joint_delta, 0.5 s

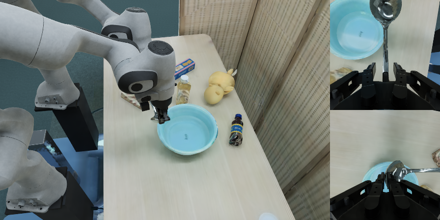R joints -3 -6 18 -135 3 130 136, 468 -120 227, 0 1 -100, -21 98 1, 6. L joints -12 -10 -9 -146 -27 143 30, 431 45 208, 6 -29 -95, -97 -25 1, 40. Camera 418 -664 962, 7 62 -78, 99 -12 0

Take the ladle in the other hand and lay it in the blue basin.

R500500500500500500500494 L493513498490486526520500
